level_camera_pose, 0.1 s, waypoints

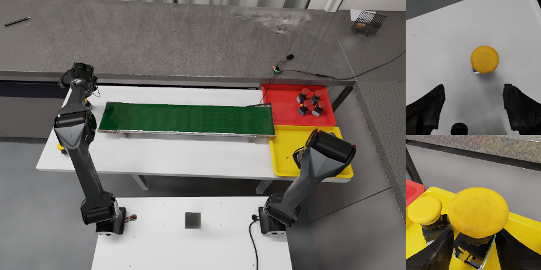R 525 829 409, 81 43 40, 44 1 -90, 41. L -517 778 636, -44 88 18, 38 0 93, 55. Camera 896, 0 87 50, 100 0 0
R631707352581543540544501410041 L371695409456588518538500593055

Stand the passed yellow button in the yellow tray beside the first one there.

R632714352579547539545498411012 L365693413446580524543502590056
